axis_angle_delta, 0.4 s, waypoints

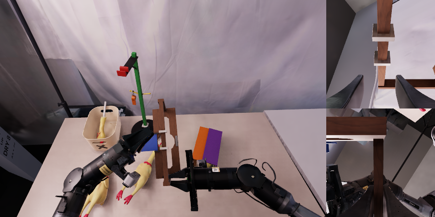R 143 38 379, 10 97 -22, -86 -3 -52, 9. L 225 92 500, 45 -83 33, 51 -7 -86, 39. Camera -63 51 894, 70 -1 -71, -3 -100 -2

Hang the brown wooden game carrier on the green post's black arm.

right position: 0.0 0.0 0.0; gripper: 0.0
left position: 3.0 -3.9 1.8; rotation: -0.67 -0.26 0.70 2.4; gripper: 4.0
